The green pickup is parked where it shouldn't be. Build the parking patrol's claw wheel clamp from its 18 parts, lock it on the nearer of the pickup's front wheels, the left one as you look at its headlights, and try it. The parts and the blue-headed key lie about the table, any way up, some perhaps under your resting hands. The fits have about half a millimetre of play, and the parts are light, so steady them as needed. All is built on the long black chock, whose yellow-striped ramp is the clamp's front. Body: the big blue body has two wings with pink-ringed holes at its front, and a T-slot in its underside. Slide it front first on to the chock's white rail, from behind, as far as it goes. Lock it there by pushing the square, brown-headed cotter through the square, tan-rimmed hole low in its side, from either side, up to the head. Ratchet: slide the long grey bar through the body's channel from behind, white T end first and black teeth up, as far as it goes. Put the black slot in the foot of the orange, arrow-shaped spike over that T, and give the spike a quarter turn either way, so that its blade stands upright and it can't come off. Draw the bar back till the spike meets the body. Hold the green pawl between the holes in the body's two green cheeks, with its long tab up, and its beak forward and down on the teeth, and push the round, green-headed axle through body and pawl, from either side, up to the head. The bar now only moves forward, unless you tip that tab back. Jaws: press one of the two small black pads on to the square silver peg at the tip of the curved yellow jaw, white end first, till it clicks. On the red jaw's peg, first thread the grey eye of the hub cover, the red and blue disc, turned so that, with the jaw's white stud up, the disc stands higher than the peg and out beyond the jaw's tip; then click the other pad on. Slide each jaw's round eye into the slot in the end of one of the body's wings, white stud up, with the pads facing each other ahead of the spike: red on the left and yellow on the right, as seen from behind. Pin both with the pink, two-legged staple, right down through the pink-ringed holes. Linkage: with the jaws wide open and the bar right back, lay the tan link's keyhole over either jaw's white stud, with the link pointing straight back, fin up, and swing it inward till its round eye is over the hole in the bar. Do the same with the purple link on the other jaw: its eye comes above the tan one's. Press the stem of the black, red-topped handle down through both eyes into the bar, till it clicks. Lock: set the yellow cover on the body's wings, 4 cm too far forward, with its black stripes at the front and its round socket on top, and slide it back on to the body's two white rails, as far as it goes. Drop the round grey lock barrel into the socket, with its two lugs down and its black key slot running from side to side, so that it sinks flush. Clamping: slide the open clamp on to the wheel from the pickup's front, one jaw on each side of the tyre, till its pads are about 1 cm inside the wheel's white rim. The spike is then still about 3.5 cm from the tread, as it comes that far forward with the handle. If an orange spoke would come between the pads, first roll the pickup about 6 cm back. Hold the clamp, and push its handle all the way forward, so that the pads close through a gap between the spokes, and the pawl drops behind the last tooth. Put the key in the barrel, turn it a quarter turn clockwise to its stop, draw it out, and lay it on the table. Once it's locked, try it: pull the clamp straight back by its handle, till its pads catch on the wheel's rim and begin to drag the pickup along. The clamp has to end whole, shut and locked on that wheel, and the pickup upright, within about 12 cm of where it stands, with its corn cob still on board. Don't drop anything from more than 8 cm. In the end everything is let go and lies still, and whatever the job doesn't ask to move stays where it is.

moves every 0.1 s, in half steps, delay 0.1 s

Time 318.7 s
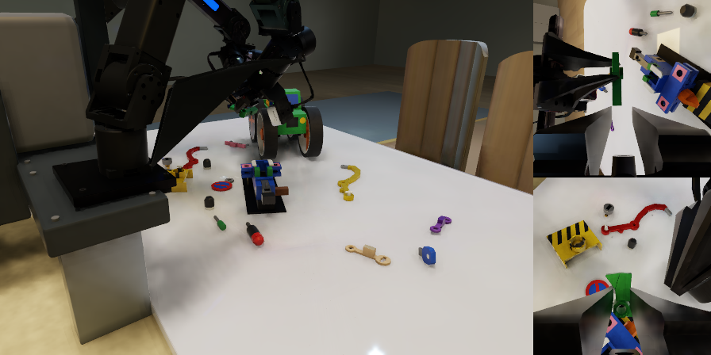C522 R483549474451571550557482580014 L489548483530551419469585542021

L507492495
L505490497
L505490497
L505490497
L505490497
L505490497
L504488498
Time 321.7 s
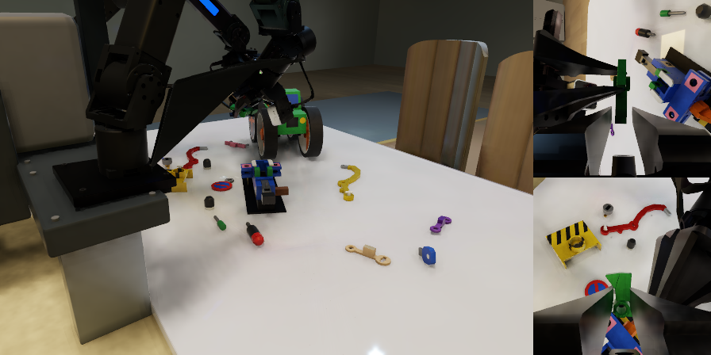C522 R483549474451571551557482580014 L492551476531549418466586538021

L503500503498498499480
L503500503498498499480
L502502504501500498490
L500500503500500500490
L502500504501500498490
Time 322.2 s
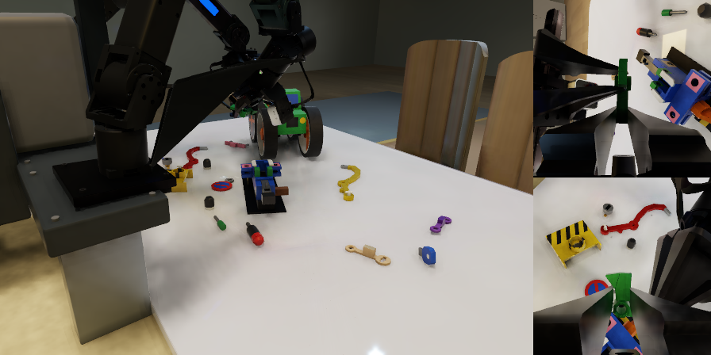C522 R484549474451571551557482580014 L492551476531548418466586538011

L502502504
L502502504
L502502504
L502502504
L502502504
hold
hold
R500500500500500500514
R500500500500500500508
R498500499500500500505
hold
L498500496
R501504498
R501504498
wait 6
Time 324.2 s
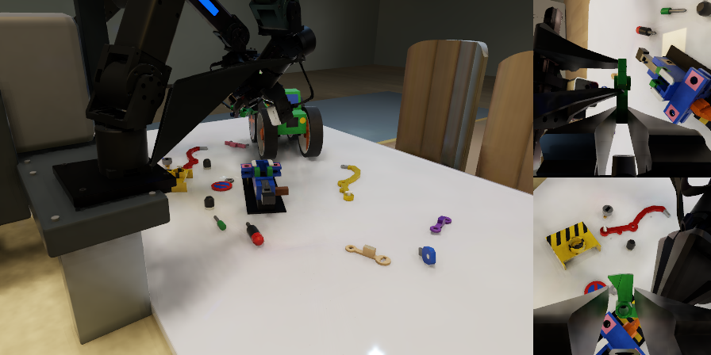C522 R483548474451570551557482580022 L493551476532548418467586538011

R510488490
R519474479
R523466475
R520466478
R509478486
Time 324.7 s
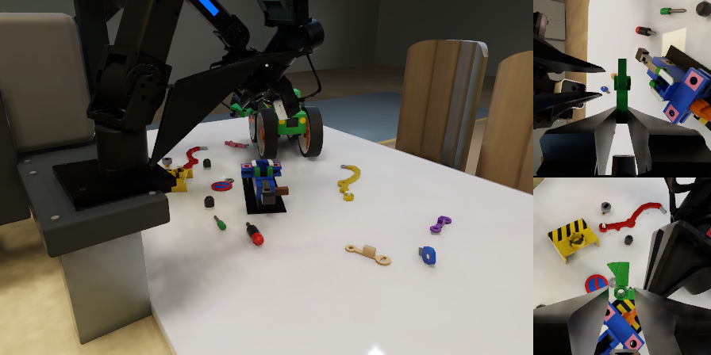C522 R487544471452571552558481579022 L492551476532548418467586538011

R499490494
R496496499
R497496500
R497496500
R497496500
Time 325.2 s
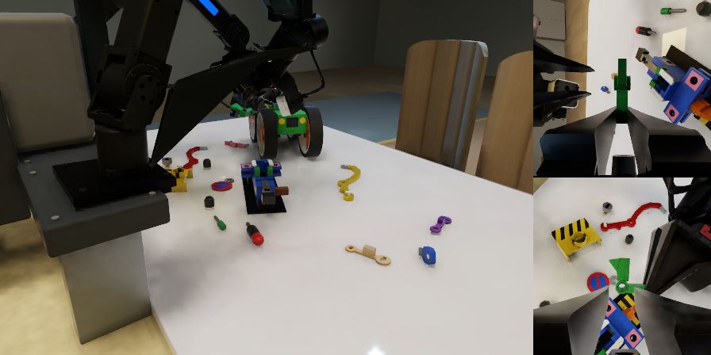C522 R488543469452571551557481580022 L492551476532548418467586538011

hold
hold
hold
hold
R516496480499502489500 L502504494506508489490
R531494458499504479500 L506508489510518478490
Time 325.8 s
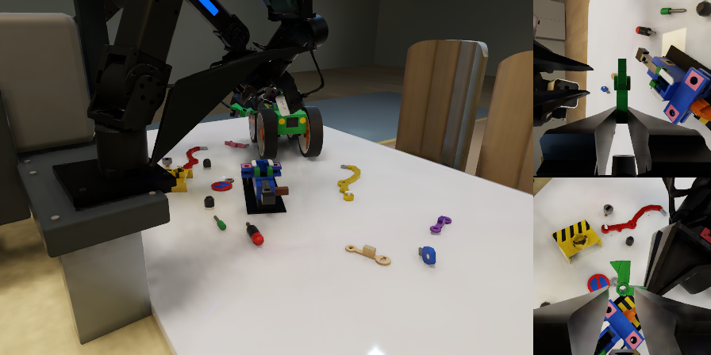C522 R488542469452571551557481580022 L492551476532548418468586539011

R541498440497506469500 L507510485513524472490
R543504434495506465500 L506512487513524472490
R533504452496504473500 L500512490511516480490
R533504450496504473500 L502512491509516479490
R535506438494506469500 L503512490510518478490
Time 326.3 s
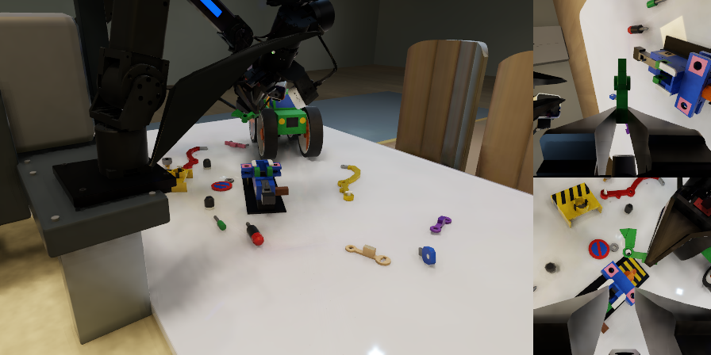C522 R495540457469580552555471578022 L494552473528550418491586550011

R532504448494506472500 L505510491508516481490
R532504448494504472500 L505510491509518479490
R530506437491504470500 L503512490509520476490
R528506443491506472500 L502510491508516481490
R527508442491506472500 L500512490508516481490
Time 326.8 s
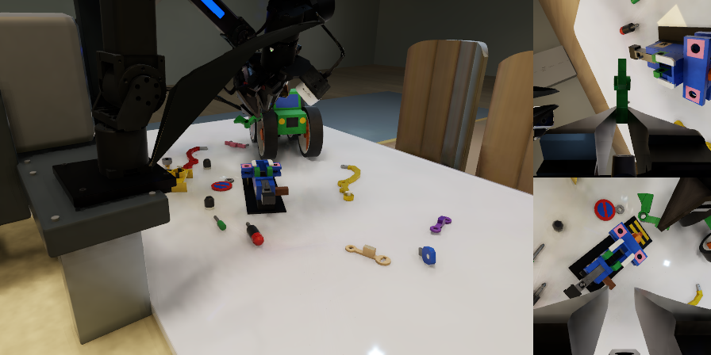C522 R501540443488586549552463577022 L495554471526551418514582556011

R527508435490506471500 L504512488510520478490
R525506443489506473500 L505512491508516481490
R524506442489506473500 L502512488506518479490
R523508434487506472500 L502512488508520478490
R521508440486506476500 L502510491508516481490
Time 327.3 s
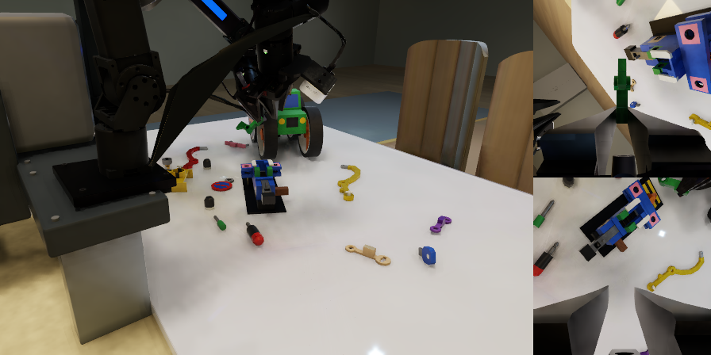C522 R505542429507590543547459578022 L496556468523553418535574558011

R519508438485506475500 L502510488508518481490
R518510430484508472500 L503512487508520478490
R518508440485508475500 L502510488505518481490
R516508449486506479500 L499512489506520479490
R514508447486506479500 L501514486509522473490
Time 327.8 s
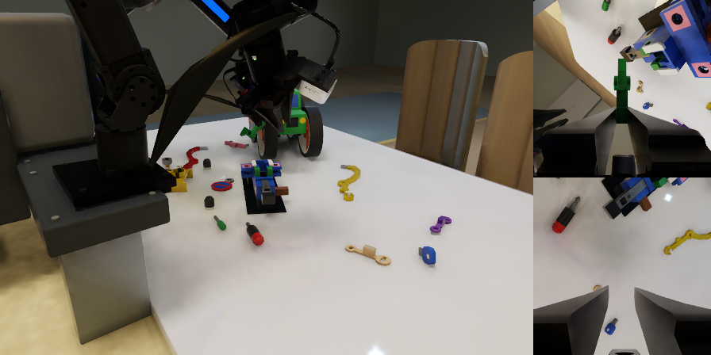C522 R507544414525591533544459580022 L497557466521554418556562555011

R512504463489504486500 L503514484510526469490
R510500485493502492500 L504516483510528469490
R508500496 L501516483510528469490
R508500496 L500516484508528471490
R508500496 L500514484508528471490
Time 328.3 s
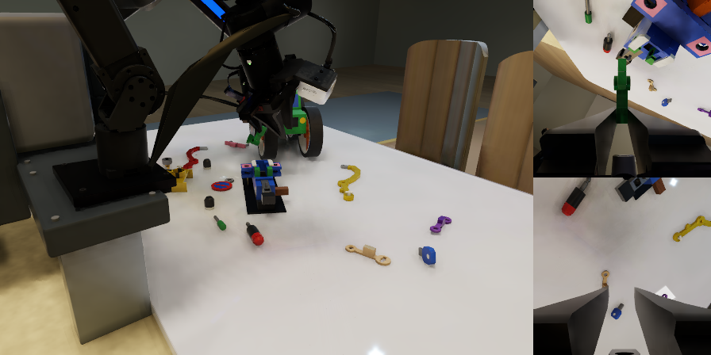C522 R508545409530591528543461581022 L498560462517556419579541545011

R508498496 L498514483508528471490
R507498498 L499514482508528471490
R507498498 L499516482508528471490
R507498498 L499520482507528469490
R507498498 L500522484505528471490
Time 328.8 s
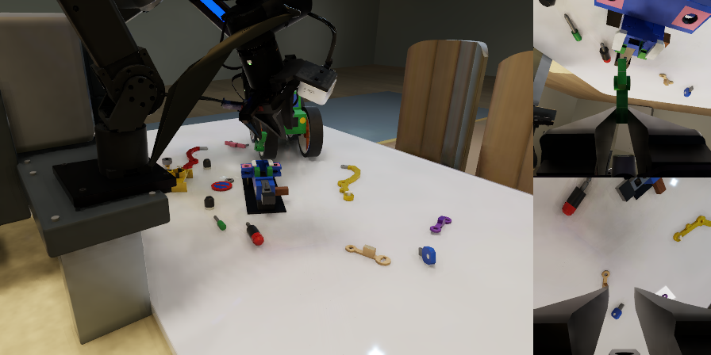C522 R508545409530591528543461581022 L498562458514558420595516528011

R508498496 L500516490504518483490
R508498496 L498516496502510491490
R507498498 L497518497500506497490
R507498498 L497522497500504497490
R508498496 L497520495500504497490
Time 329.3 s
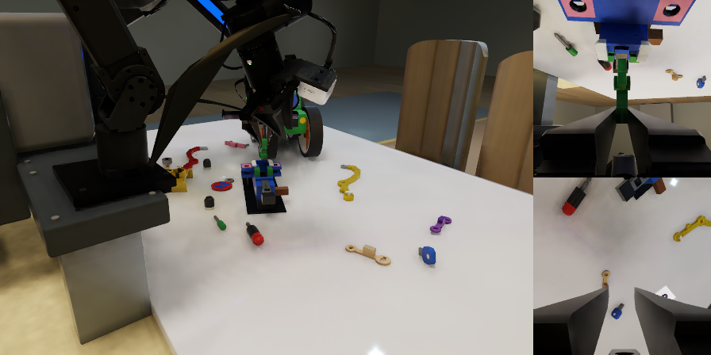C522 R508545409530591528543461581022 L499565456512559420599502516011

R508498496 L498520496500504497490
R507498498 L497520495500504500490
R507498498 L497514497
R507498498 L497506497
R507498498 L497504500
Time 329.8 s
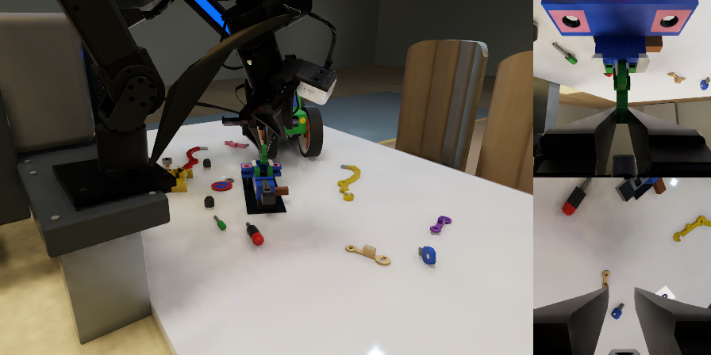C522 R508545409530591528543461581022 L499568456511560420599499513011

R508498496 L498504499
R507498498 L497504497
R506498499 L497504500
R506498499 L498504499
R507498498 L498504499
R507498498 L497506500
R506498499 L497504500
R506498499 L498504499
R506498499 L497504497
R507498498 L498504499
R507498498 L498506499
R506498499 L498504499
R506498499 L497504500
R506498499 L498504499
R507498498 L498504499
R507498498 L497504500
R506498499 L498504499
R506498499 L498504499
R506498499 L498504499
R506498499 L498504499
R507498498 L498504499
R506500499 L497504500
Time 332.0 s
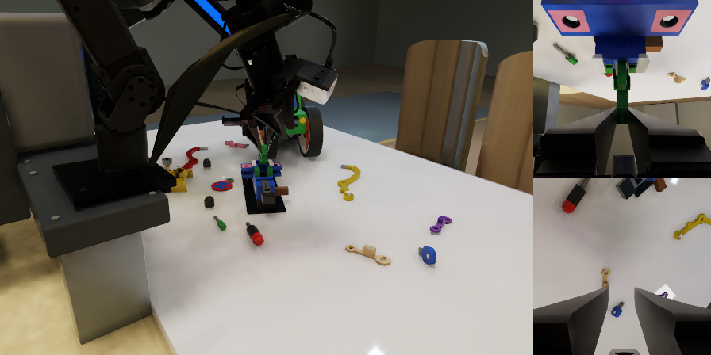C522 R509544409531591527543461581022 L499568456511560420599499513011

L498504499
L498504499
L498504499
L498502499
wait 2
R493522512505506509500
R486544524511512519500
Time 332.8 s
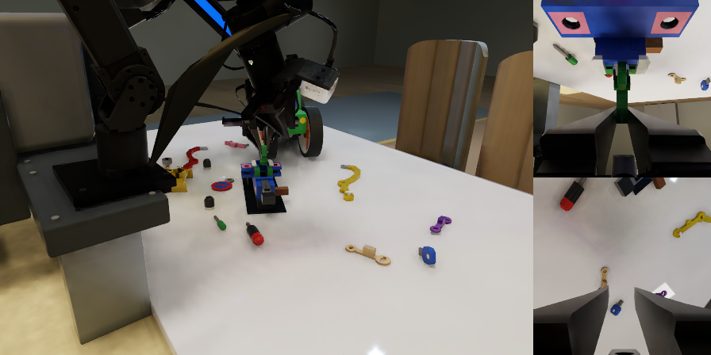C522 R509545409532591527544461581022 L499569456511560420599499513011

R475560534515518525500
R473560537519520528500
R480538528515514520500
R477538525514516521505
R467550525511518527505
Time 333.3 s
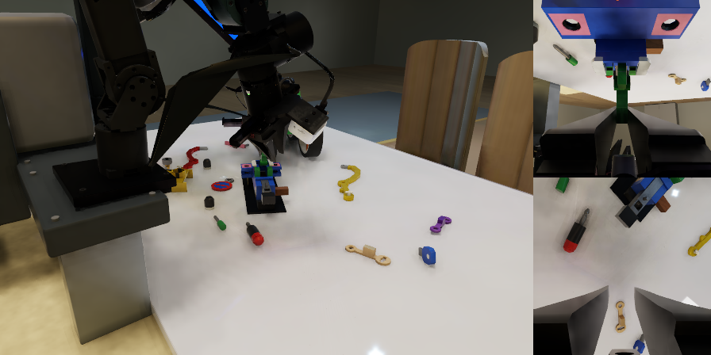C522 R504557415519593532560463571023 L499569456511560420599500513011

R471540517508514522500
R468536518508516522500
R461548520509520528500
R464536512507514523500
R463534511507516523500
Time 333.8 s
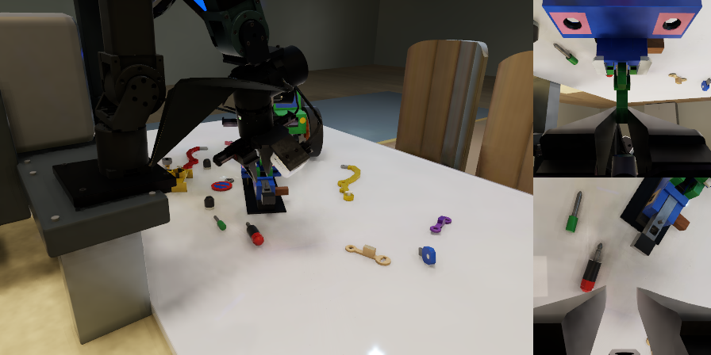C522 R497568419505594535575473561027 L499569455511559420599500513011

R454544512507520529500
R461532507504514524500
R459528506504516524500
R449536505503518528500
R455528502503514525500
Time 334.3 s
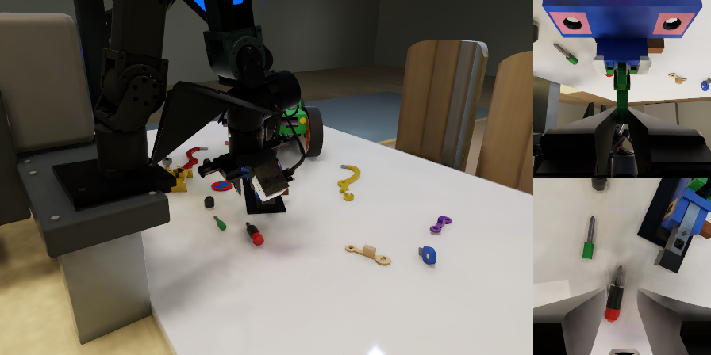C522 R489576420494592538585485550027 L499569455511559420599500513011

R465526502502512520500
R468530505500510516500
R463530501499510517500
R470524502500510516500
R482512501501506511500
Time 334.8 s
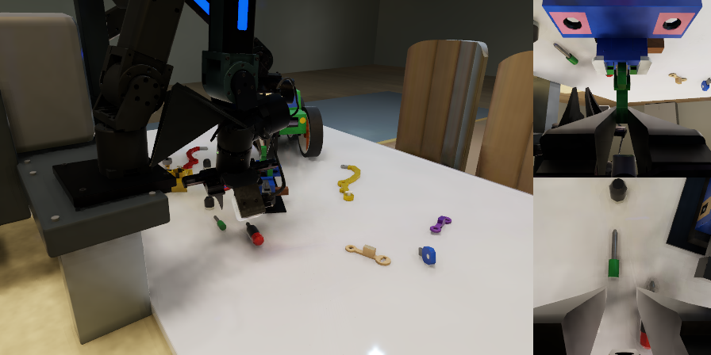C522 R482583421486591539591497542027 L499569455511559420599500513011

R486512501501502506500
R486514501
R486516501
R489516501
R489516501
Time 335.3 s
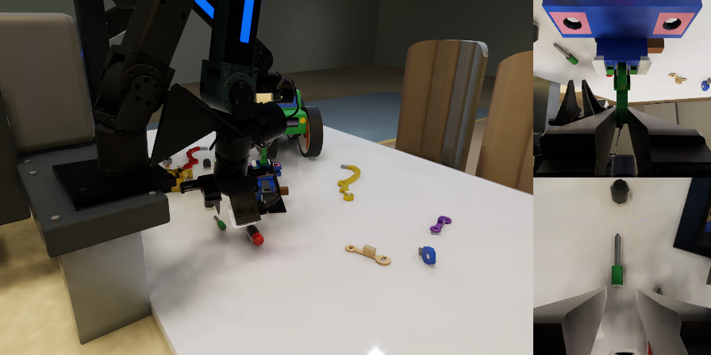C522 R480586422484590540591498541027 L499569455511559420599500513011

R490516500
R490512497
R490506497
R489502494
R489502494
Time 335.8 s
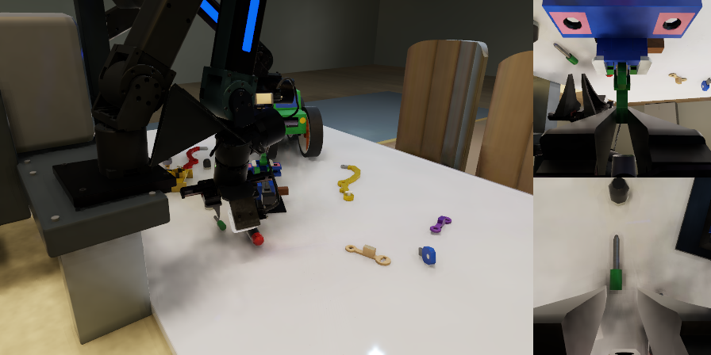C522 R480589424485590540591497541027 L499569455511559420599500513011

R489502491
R489502491
R489502491
R489502491
R489502491
R491502495
R494502498
R497502497
hold
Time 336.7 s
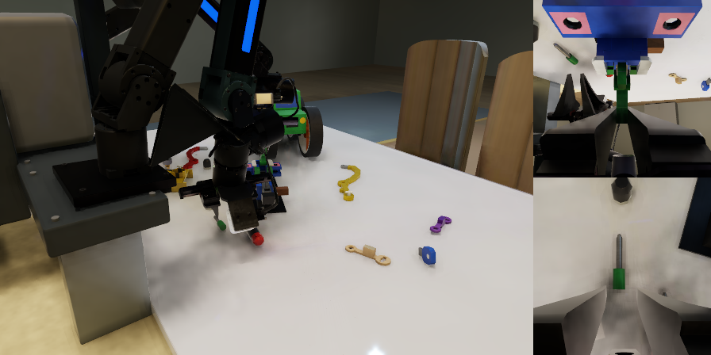C522 R479589423484590540591498540027 L499569455511559420599500513011

hold
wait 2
R496512502
R493522505
R495522509
R500516510503498500500
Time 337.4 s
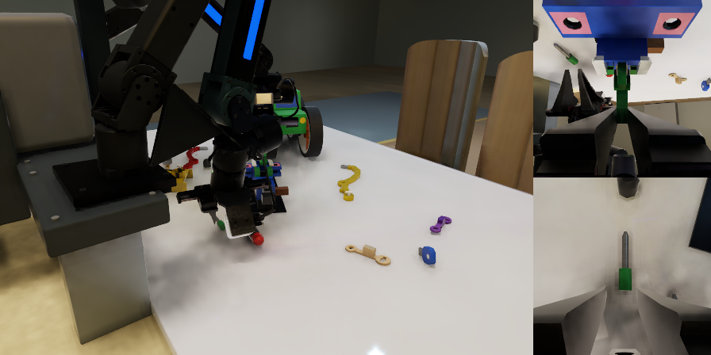C522 R478592423482591538591500541027 L499569455511559420599500513011

R501514508
R499512507
R497512507
R497512510
R497510507
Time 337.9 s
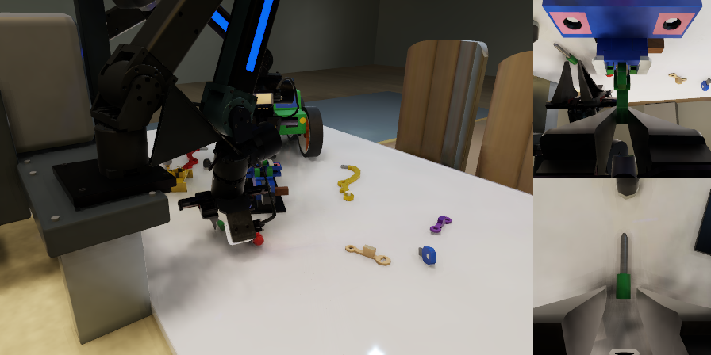C522 R478595424482590539591500542027 L499569455511559420599500513011

R499504504
hold
R500500500500502500478
R500500500500502500478
R500500500500500500490
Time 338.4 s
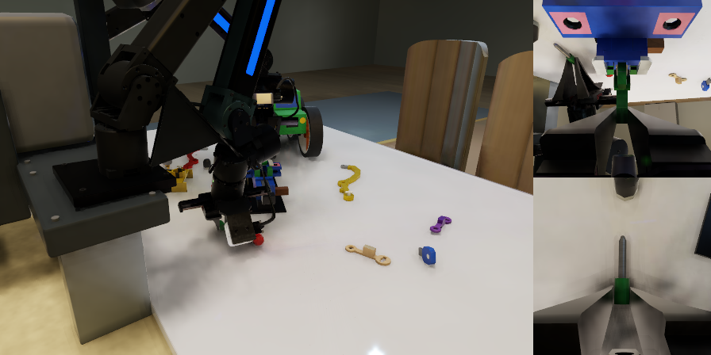C522 R478596425483590539591500541014 L499569455511559420599500513011

R497500500500500500494
R499500502500500500494
R500500500500500500494
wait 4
R502474501
R503446505503498500490
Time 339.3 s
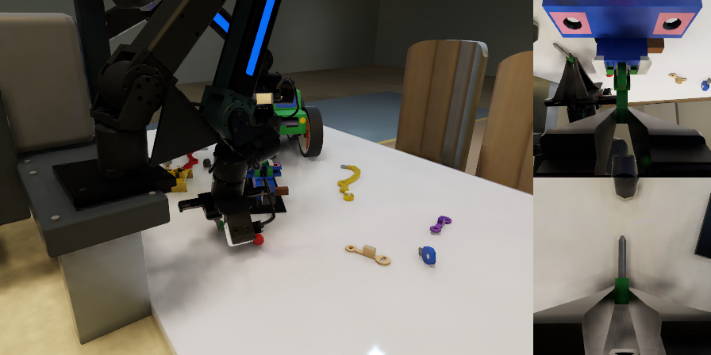C522 R478596425483590540591499541012 L499569455511559420599500513011

R525440523511486496490
R542448534518476494490
R553450540523470490490
R553448540527466489490
R554442536527466486490
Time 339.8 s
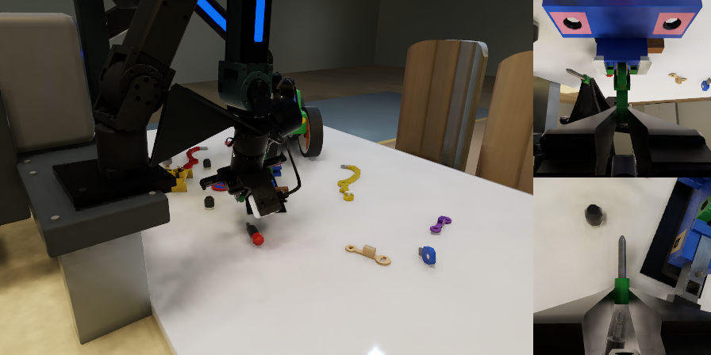C522 R488583433483586549585488552012 L499569455511559420599500513011

R556436532528468484490
R555430527528470481490
R556428522528470481490
R555426518528470479490
R553426517526470477490
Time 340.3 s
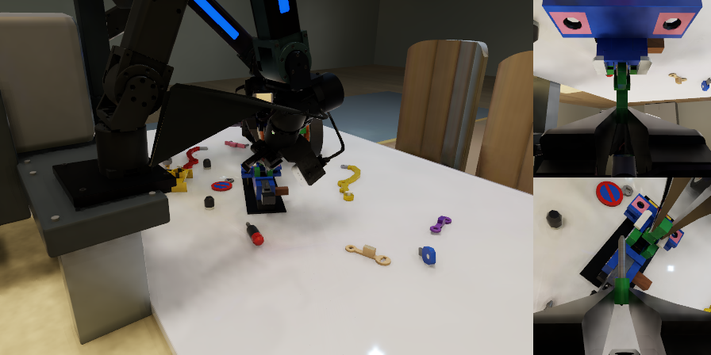C522 R503568439482576562569465564012 L499569455511559420599500513011

R549438522523468478490
R545452526522464479490
R536474532519460482490
R529488534515458484490
R524504537513458487490
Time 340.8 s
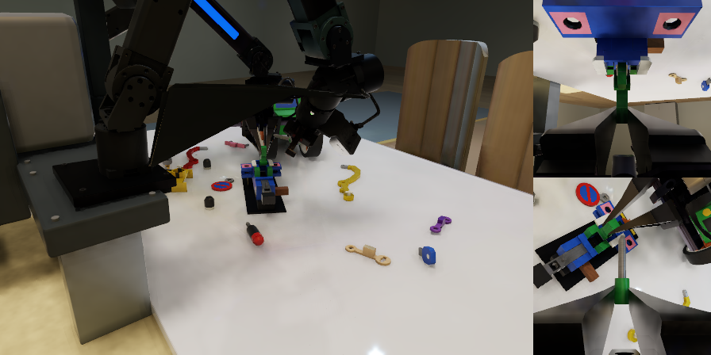C522 R515558444476569568544445571012 L499569455511559420599500513011

R520514542512456489490
R509526543512456492490
R503532544512456494490
R499538543514456496490
R496540540515456494490
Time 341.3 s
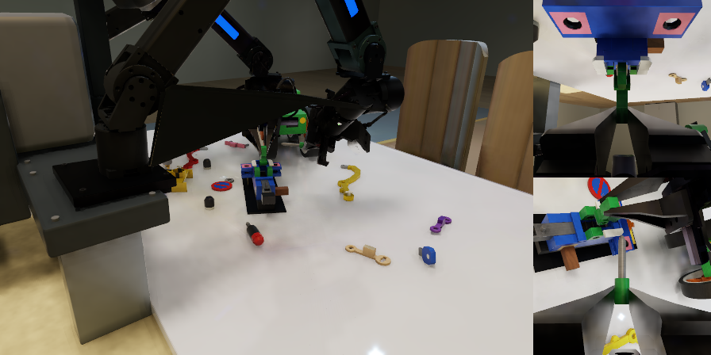C522 R520565454459567563515437577012 L499569455511559420599500513011

R491540534515462497490
R487536528514468499490
R488528521514474499490
R492516517511482499490
R493512512509490502490
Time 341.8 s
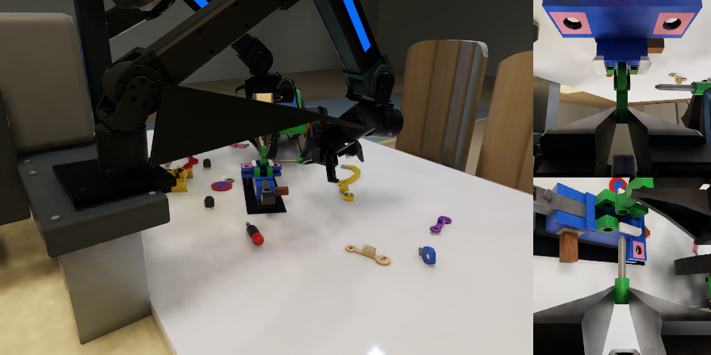C522 R519575460446564555494432573012 L499569455511559420599500513011

R494512511506494502490
R492512509506496502490
R494512508504498501490
R495510509506498499490
R497512507507498501490
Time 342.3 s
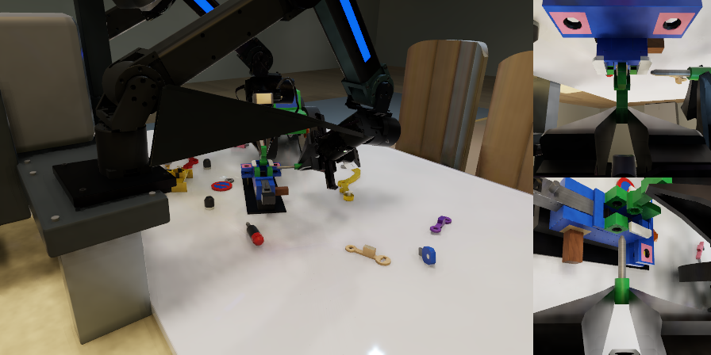C522 R518578460444563554491431571012 L499569455511559420599500513011

R494514508506498502490
R497508507
R500498510
R502494510
R501494508
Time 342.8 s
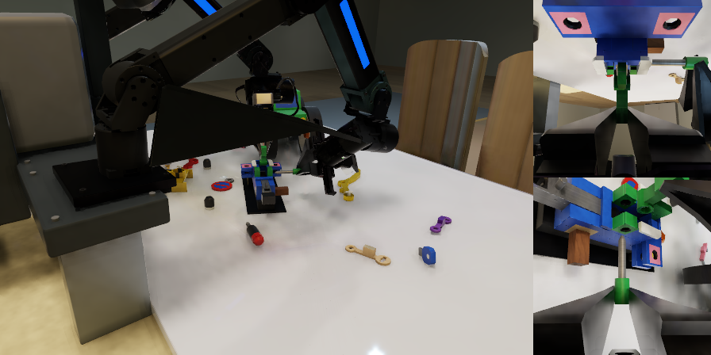C522 R517581460443562554491430571012 L499569455511559420599500513011

R501494508
R501496508
R501496508
R499496507
R499496507
R499496507
R498496506
R498496506
R498496506
R499496507
R497496507
R498496506
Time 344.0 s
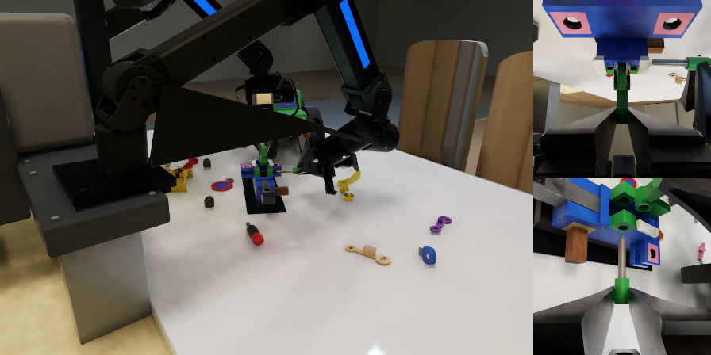C522 R517581461443562554491430570012 L499569455511559420599500513011

R499498504
R499498504
R499498504
R499498504
R499496504
R499498504
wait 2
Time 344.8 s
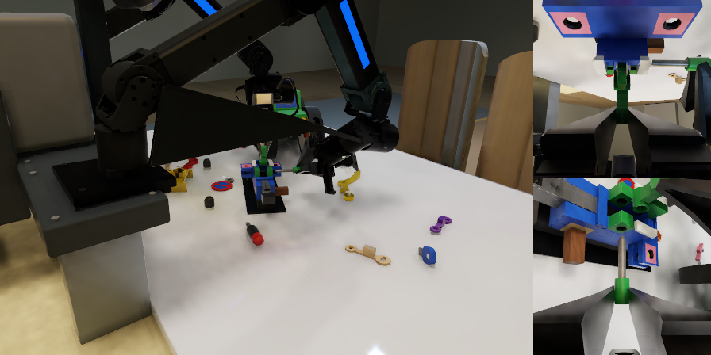C522 R517581461443561555491429570012 L499569455511559420599500513011

R497500503 L498502499503500500490
R496500502 L500504497504502501490
R494500501 L500504497
hold
R500496503 L499504502
R503496503 L497504503
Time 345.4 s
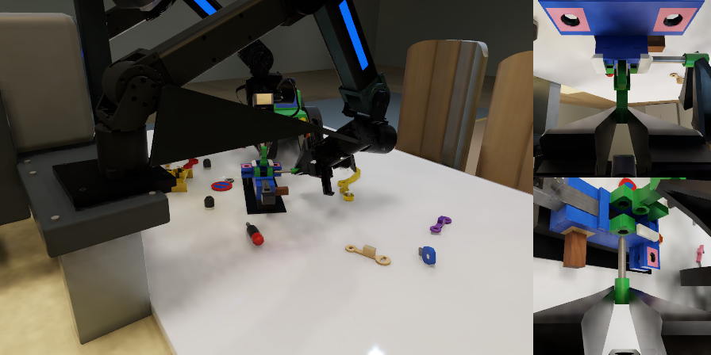C522 R516581461443561555491429570013 L499569455510560420599500512011

R502496501 L499504504
R503494503 L499504504
R503494503 L499504502
R502496501 L499504502
R502496501 L497504503
R503496503 L499506504
R503494503 L497504503
R502494501 L497504503
R502496501 L499504502
R502496501 L500504503
R502496501 L499504504
R502496501 L497504503
R502496501 L497504503
R502496501 L497504503
R502496501 L499504502
R502496501 L499504502
R502496501 L499504504
R502496501 L499504504
L499504502
L499504502
L499504504
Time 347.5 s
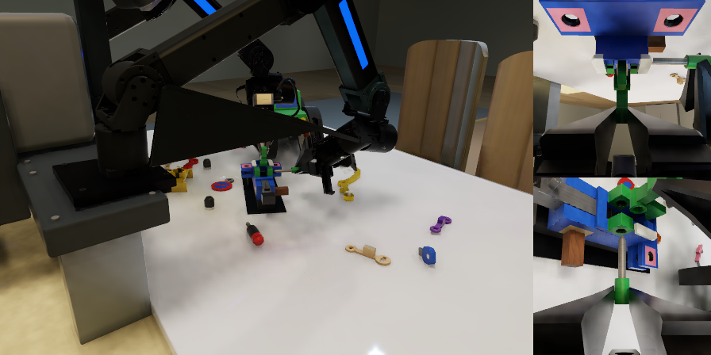C522 R516581461443561555491429569013 L499569455510560420599501512011

L499504504
L499504502
L499504502
L499504504
L499504504
L499504504
L499504502
L499504502
L499504504
L499504504
L499504504
L499504502
L499504502
L499504504
L499504504
L499504502
L499504502
L499504504
L499504504
L499504502
L499504502
L500504503
L499504504
L497504503
L497506503
L497504503
L497504503
L497504503
L497504503
L499504504
L500504503
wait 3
L499504502
hold
hold
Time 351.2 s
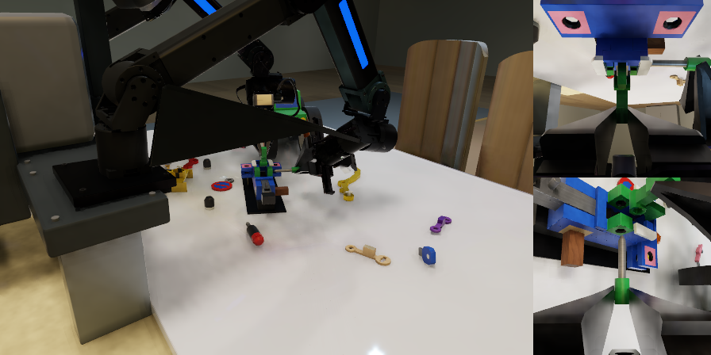C522 R516581461443561555491429569013 L499569455510560421599501512011

L499504502
L499508502
L500506500
hold
hold
hold
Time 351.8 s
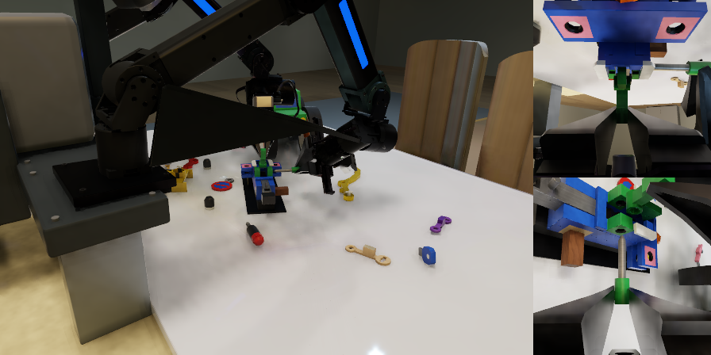C522 R516581461443561555491429569013 L499570455509561421599501512011

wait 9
L500504500
L500506500
L500506500
hold
hold
hold
L500504500
L498506499
L497506500
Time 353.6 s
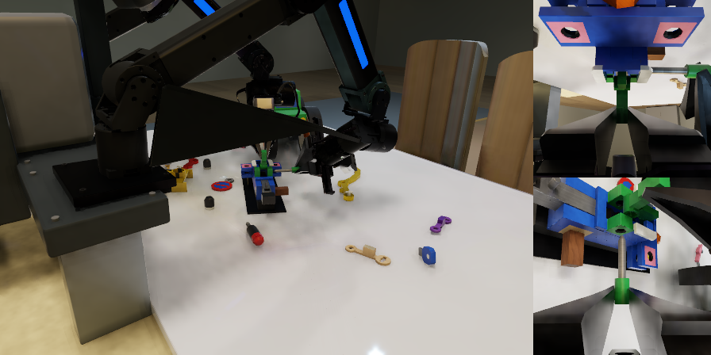C522 R516581461443561555491429569013 L499571455510561421599501512011

hold
hold
hold
L498504499
L500506500
L500504500
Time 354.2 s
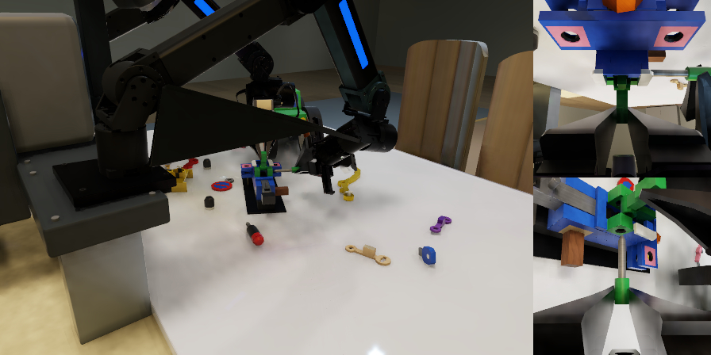C522 R516581461443561555491429569013 L499572455510561421599500512011

hold
hold
hold
L500506500
L500512500
L498516499
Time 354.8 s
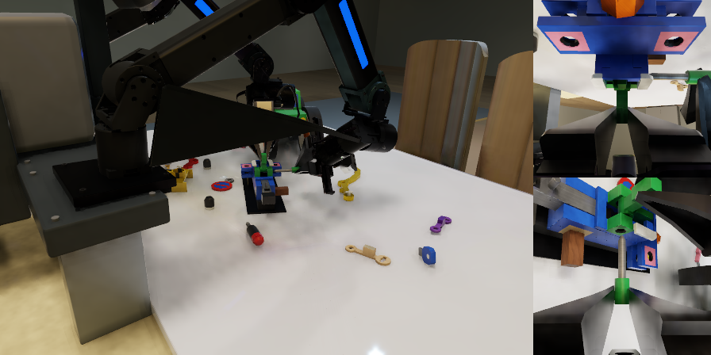C522 R516581461443561555491429569013 L499573455509561421599501512011

L500510500
L500504500
hold
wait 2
R496500499
R491500498
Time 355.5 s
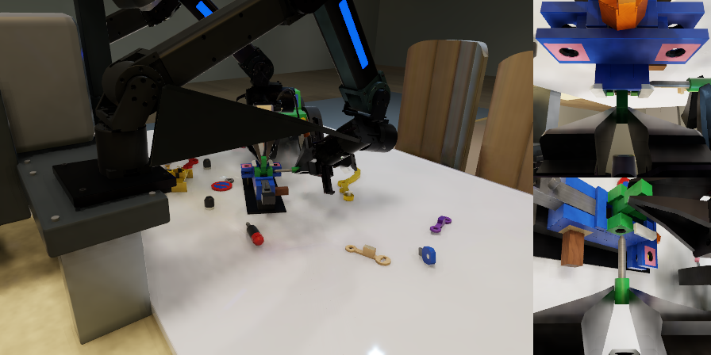C522 R516581461443561555491429570013 L499575455509561421599501512011

R494500501
hold
hold
hold
hold
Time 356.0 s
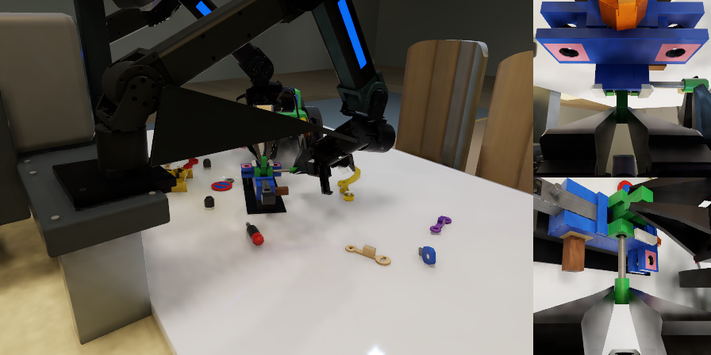C522 R515581461443561555491429570013 L499575455509561421599501512011

R499500502
R494500501
R496500499
hold
hold
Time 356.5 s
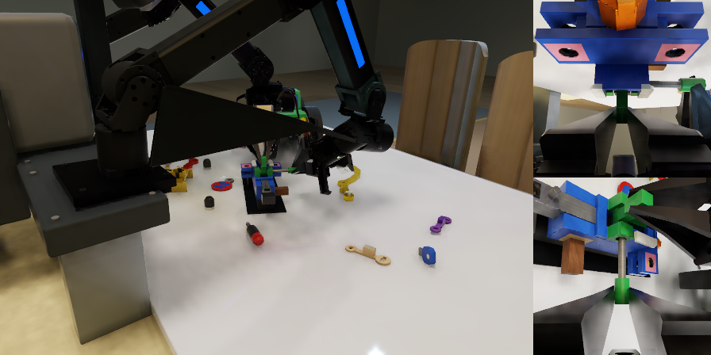C522 R514581461443561555491429570013 L499575455509561421599500512011

hold
R497500500
R494500501
R494500501
hold
hold
